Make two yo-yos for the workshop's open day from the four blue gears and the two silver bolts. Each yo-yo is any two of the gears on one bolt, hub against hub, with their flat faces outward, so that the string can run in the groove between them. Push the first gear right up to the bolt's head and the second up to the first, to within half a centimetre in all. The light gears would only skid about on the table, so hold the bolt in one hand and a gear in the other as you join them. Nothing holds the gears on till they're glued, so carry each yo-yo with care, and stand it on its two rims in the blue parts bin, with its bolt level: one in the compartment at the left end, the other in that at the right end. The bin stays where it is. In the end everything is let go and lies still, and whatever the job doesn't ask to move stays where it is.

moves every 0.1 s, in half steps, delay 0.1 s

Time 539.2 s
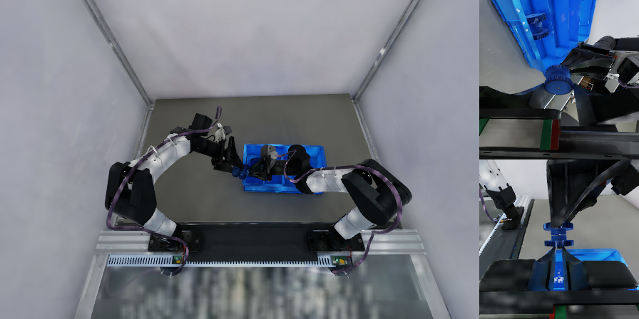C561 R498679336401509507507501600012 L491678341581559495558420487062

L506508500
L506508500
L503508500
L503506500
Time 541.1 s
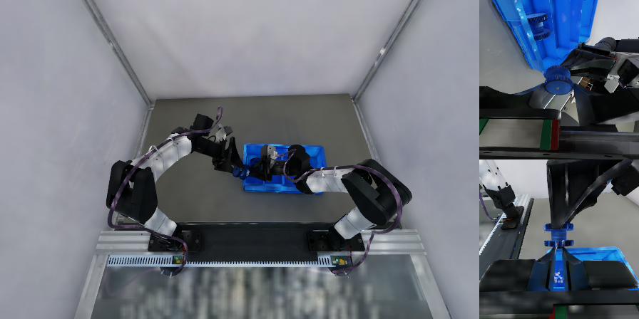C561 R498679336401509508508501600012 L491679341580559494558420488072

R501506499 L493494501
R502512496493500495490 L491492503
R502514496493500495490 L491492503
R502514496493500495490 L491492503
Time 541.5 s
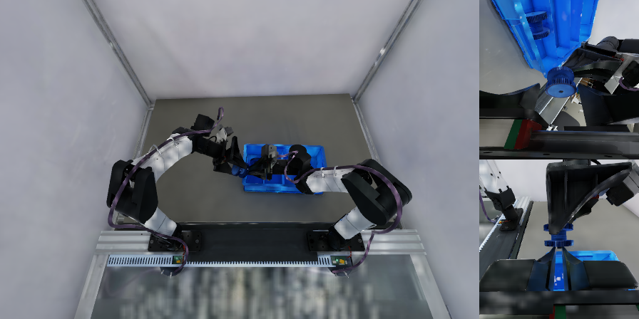C561 R498677337401506508508498600012 L492679340580559493558420488084

R502514496493500495490 L494492503
R502512496493500495490 L497492503
R503510497 L494486505
R501506499 L491482505
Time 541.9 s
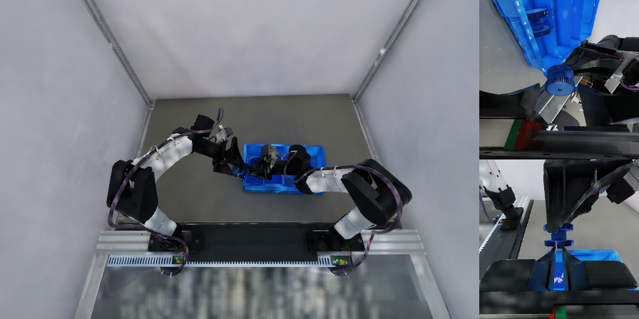C561 R498679336401508508508500600012 L491679340580560492559420488084

L476470506
L462460503
L441452498
L428448490
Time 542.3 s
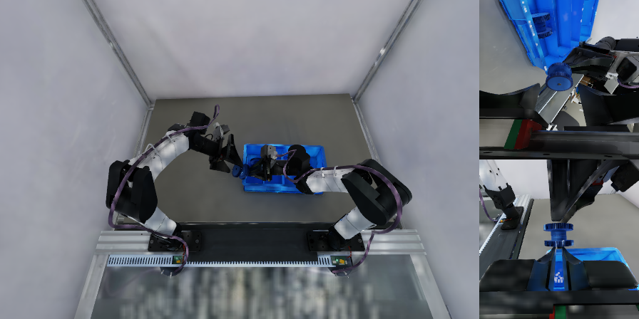C561 R498679336401509508508501600012 L487676342580560494560421488084

L440458482
R508490500500506500490 L436466472497506497500
R517482503497510497490 L432472465497508497500
R515484502497510497490 L447478467497508497500
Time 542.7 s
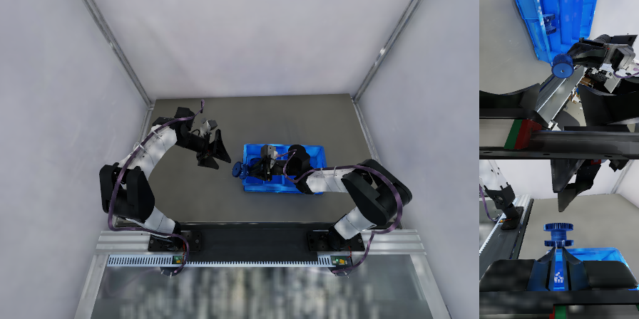C561 R498679336401509508509501600012 L476671343579561496560421488084

R534476504493520493490 L459482473499506496500
R553478508485532487490 L474486472499508496500
R573480511478544482490 L487486477499506496500
R584484515475550482490 L494486484499504496500
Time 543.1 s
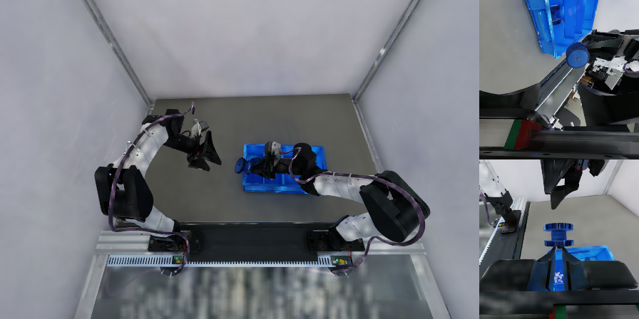C561 R502671337402510517517500598012 L469670340579561494560421488084

R586506516470552479490 L499488490
R589530516463554475490 L503490492
R589544516460556472490 L503490494
R589540516463556475490 L503490494
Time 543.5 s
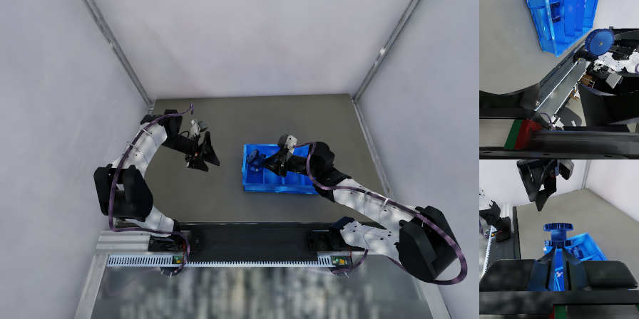C561 R514664339409517539540505591012 L468670340579561494560421486084

R590530518467556476490 L503492494
R590520520471556478490 L503494497
R590514523472556479490 L501494499
R588512522474556481490
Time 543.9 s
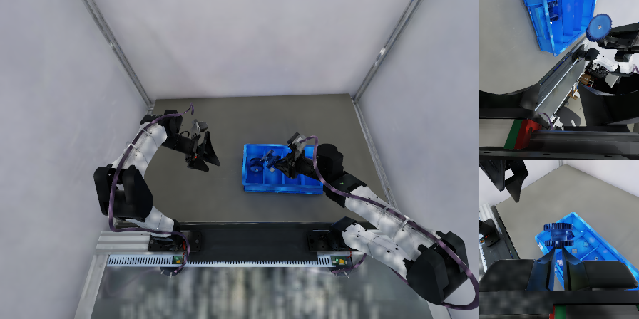C561 R526667340424532557563512577012 L469669339580560493558420487084

R590516520474558481490
R591518519475558479490
R593518518477556481490
R593518518478556479490
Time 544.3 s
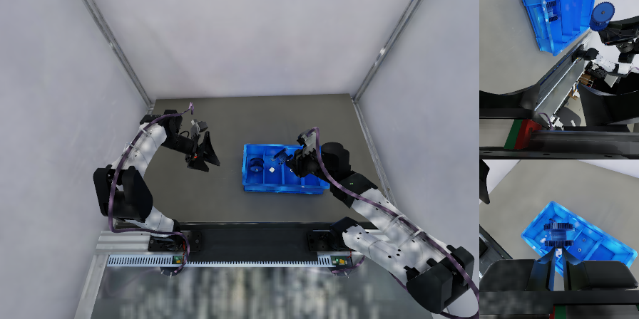C561 R538669343444545569581513557012 L469668339580559493558420487084

R593518518480558481490
R591516516480556481490
R590518518481556482490
R586520516481552482490
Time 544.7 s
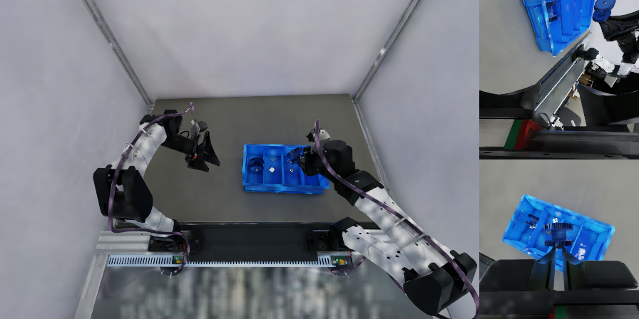C561 R551671344467556576594510534012 L469668339580559493558420487084

R567520514484542485490
R558518512485536487490
R549514512489530488490
R545510513493528490490
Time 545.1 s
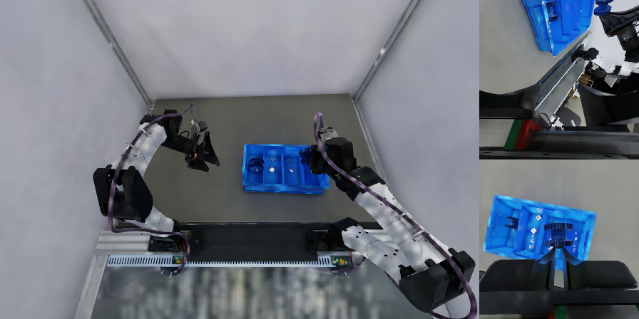C561 R560674346485564575599505515012 L469668339580559493558420487084

R538508511495524491490
R535506511495522491490
R528504512495518494490
R528502512496518493490
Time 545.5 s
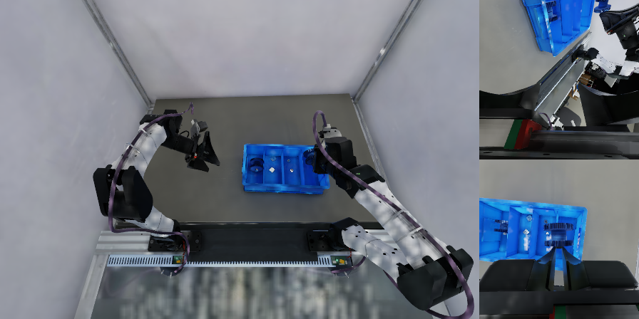C561 R565676346494567574600503506012 L469668339580559493558420487084

R526502511496518493490
R526502511496518493490
R524502511497514494490
R518500511497510494490
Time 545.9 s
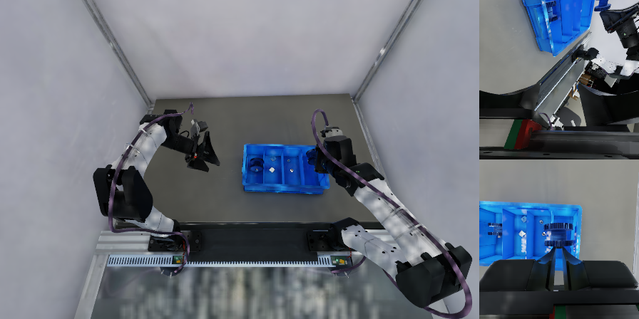C561 R567677346499568573600501500012 L469668339580559493558420487084

R514498509499508496490
R511498509499506496490
R510498510499506496490
R510498510499506496490
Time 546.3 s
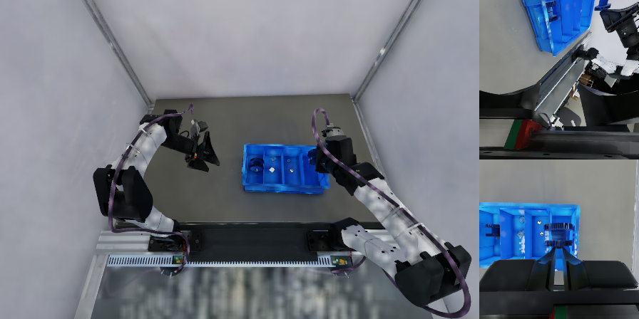C561 R568677346501569573600500498012 L469668339580559493558420487084

R508498509500506497490
R507498505
R504498502
hold
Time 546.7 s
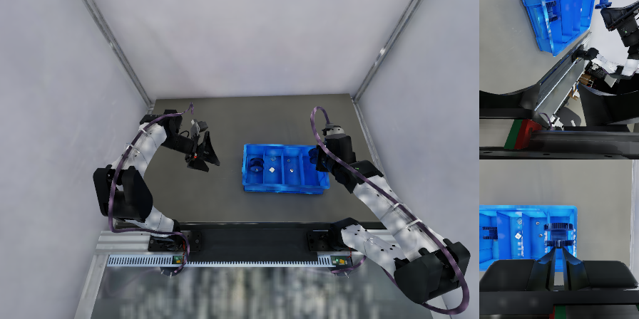C561 R569677347504569572600499496012 L469668339580559493558420487084

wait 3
R497508503
R497518506
R495536507
R494554508
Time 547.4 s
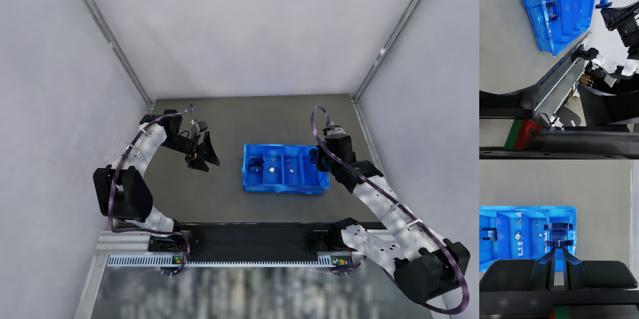C561 R569677348504569573600499495012 L469668339580559493558420487084

R496578504
R497590503
R496586504
R495572507
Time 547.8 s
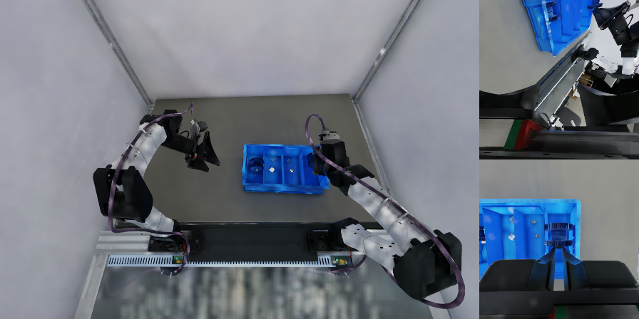C561 R569687347505570571600498495012 L469668339580559493558420487084

R495556510507500502490
R494534511508502503490
R495530510507500502490
R497532508
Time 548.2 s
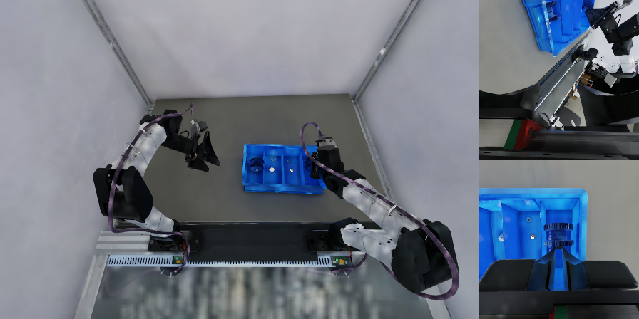C561 R569695348505570571600498495012 L469668339580559493558420487084

R497536503
R499538499
R499530499
R499528501
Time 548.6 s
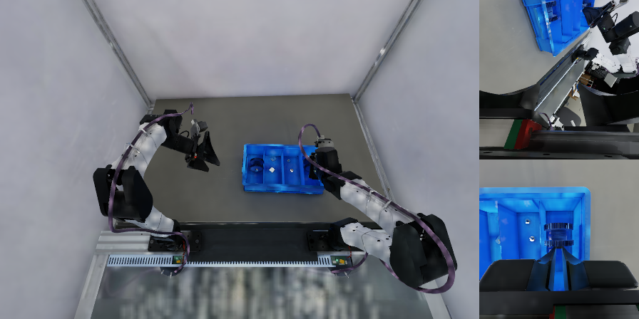C561 R569698349505569572600499494012 L469668339580559493558420487084

R500530500
R500534497
R502528496
R500522494
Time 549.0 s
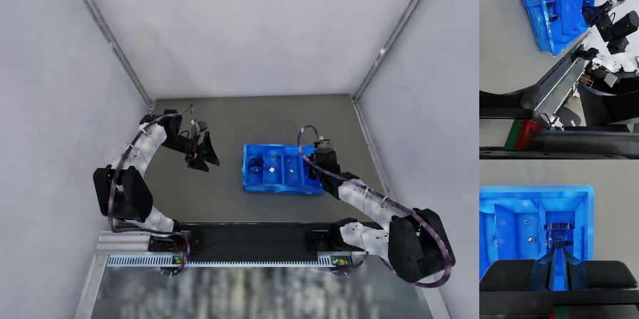C561 R569701350505569572600499494012 L469668339580559493558420487084

R500516494
R502516493
R502516490
R502518490
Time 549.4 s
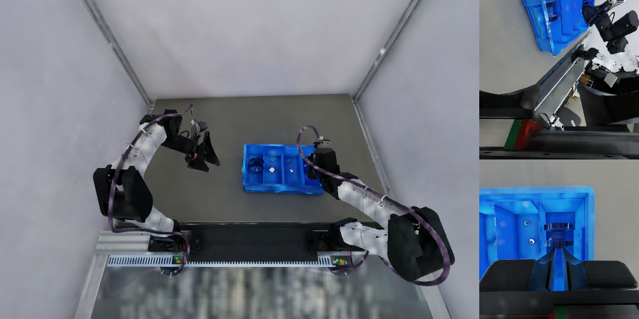C561 R569701351505568573600499494012 L469668339580559493558420487084

R502516490
R499508496
hold
hold
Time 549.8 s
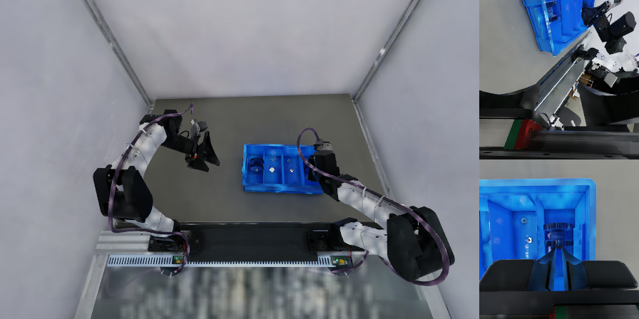C561 R569703350505568573600499494012 L469668339580559493558420487084

hold
R499504499
R497504497
R499502499499500501515
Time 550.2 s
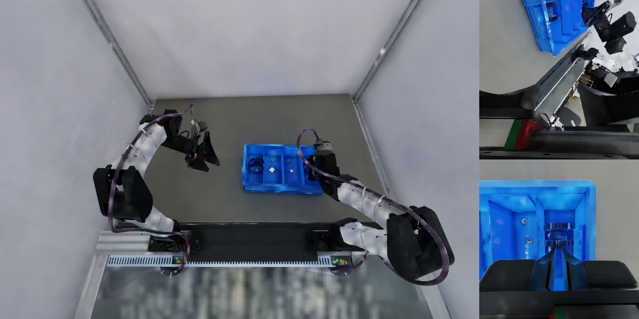C561 R569703350505568573600498495012 L469668339580559493558420487084

R499500499499500501515
R499500499499500501513
hold
hold
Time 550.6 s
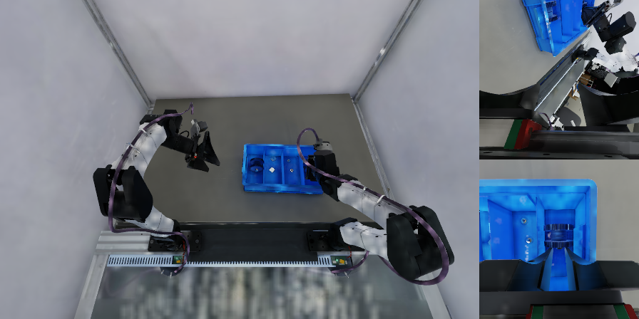C561 R569703350505568573600498495025 L469668339580559493558420487084

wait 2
R499496496
R500492494
R500472489
R499452487
R498416489
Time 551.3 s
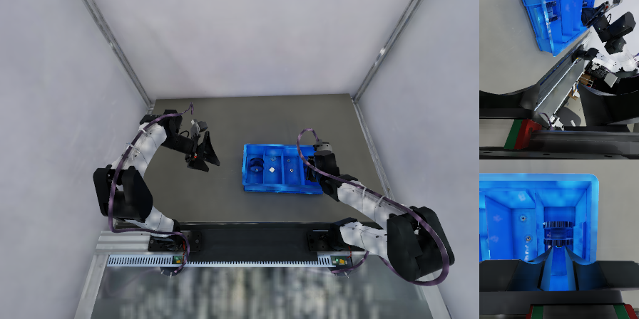C561 R569703348505570571600498495025 L469668339580559493558420487084

R496390493
R499380482
R501386463
R502406438492502497500
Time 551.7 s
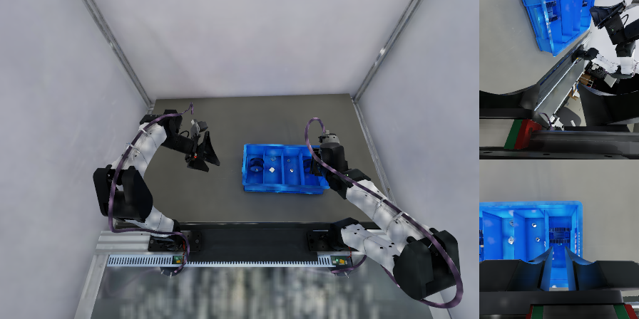C561 R569686349503566575600501495025 L469668339580559493558420487084

R506422421490502495500
R509448424490504495500
R514466435492506494500
R514484457492506494500
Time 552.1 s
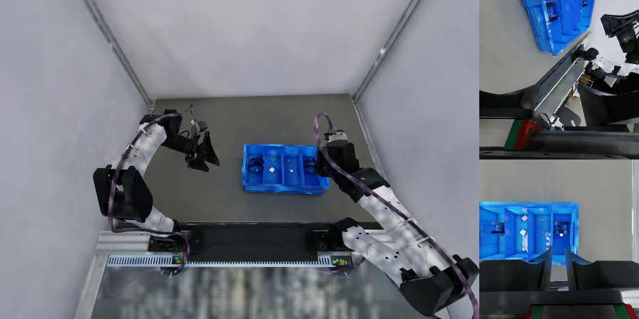C561 R567673341501567575600502497025 L469668339580559493558420487084

R512492475495506494500
R510490488499506496500
R506486495502504496500
R506484497
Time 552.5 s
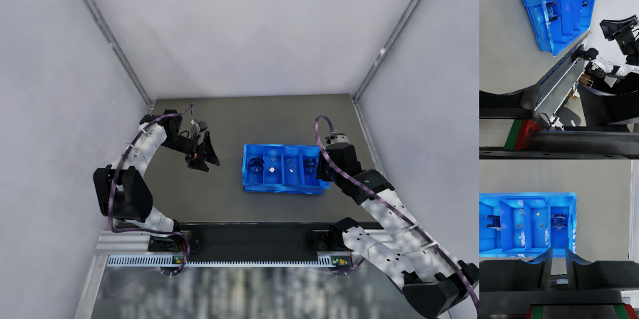C561 R569674337503570571600500496025 L469668339580559493558420487084

R504482499
R503484500
R503490500
R501494499
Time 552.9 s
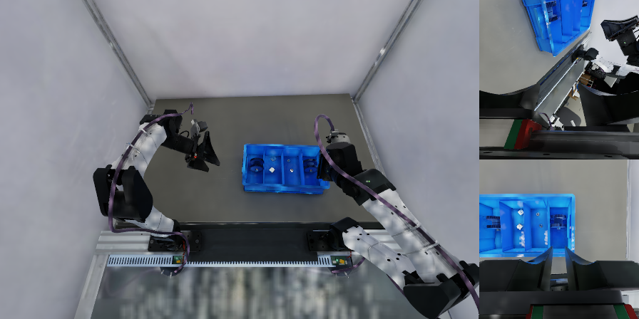C561 R569672337505569572600499495025 L469668339580559493558420487084

hold
hold
hold
hold
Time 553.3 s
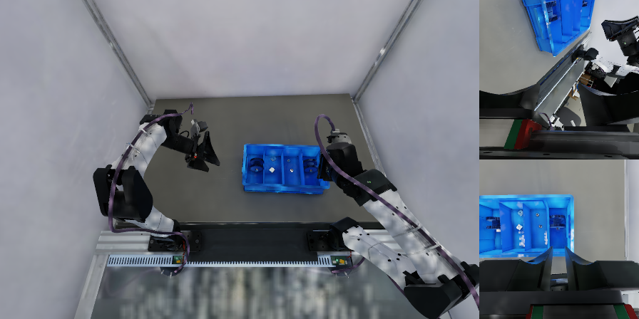C561 R569672337506569572600498494025 L469668339580559493558420487084

hold
hold
hold
hold
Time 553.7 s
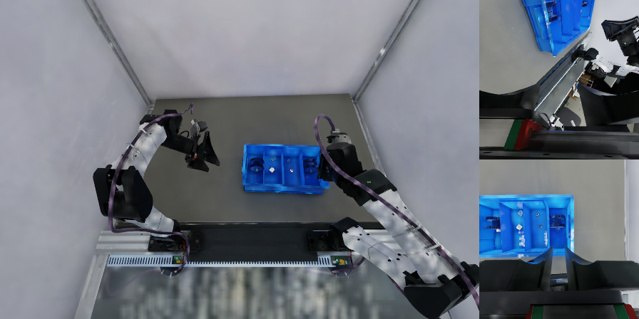C561 R569672337506569572600498494025 L469668339580559493558420487084

hold
hold
hold
hold
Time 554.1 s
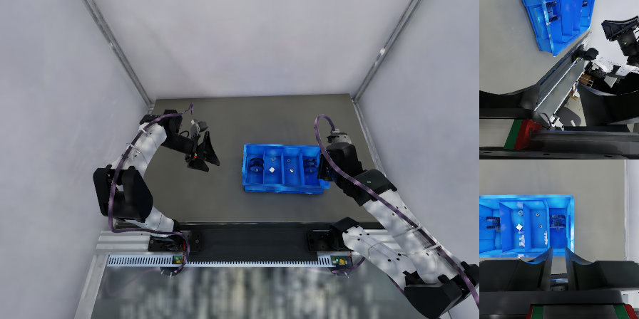C561 R569672337506569572600498494025 L469668339580559493558420487084

hold
hold
